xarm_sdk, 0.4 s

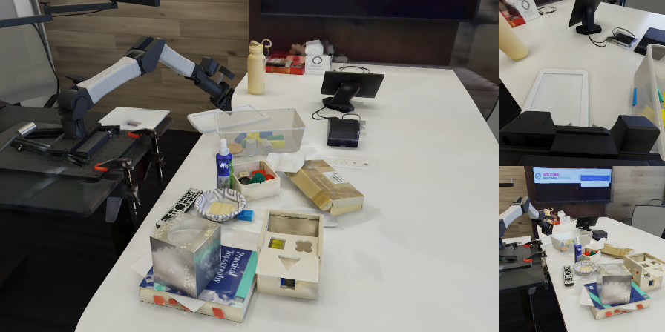R 345 557 72, 61 45 -65, 58 -82 -2, 42. Camera 704 -1005 726, -14 85 -50, 99 16 0
arm.set_servo_cartesian([345.2, 556.5, 71.9, -177.9, -49.3, 33.8])
arm.set_gripper_position(478)

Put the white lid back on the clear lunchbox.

arm.set_servo_cartesian([355.4, 554.6, 30.9, -180.6, -49.9, 35.3])
arm.set_gripper_position(476)
